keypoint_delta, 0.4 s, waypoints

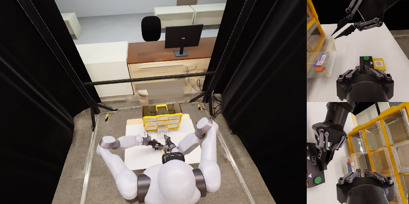R 78 1244 563, -28 51 81, 16 -81 56, 10. L 45 1336 494, 76 64 5, 7 0 -100, 13. Camera 1383, -2 78 63, 100 3 0

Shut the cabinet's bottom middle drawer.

R525533490473469508461481492 L500500500499500511501500489
